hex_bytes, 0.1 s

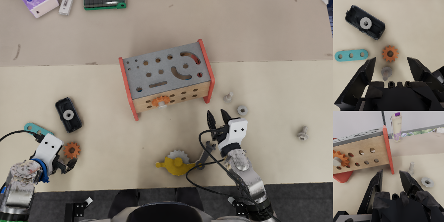R 151 755 198, -25 27 93, 96 20 20, 38. L -288 796 84, 24 87 43, 87 0 -49, 71. Camera 847, 1 97 26, 100 -1 0

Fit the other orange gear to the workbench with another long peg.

7D188E83F7E28477A58628008008008008008001C2
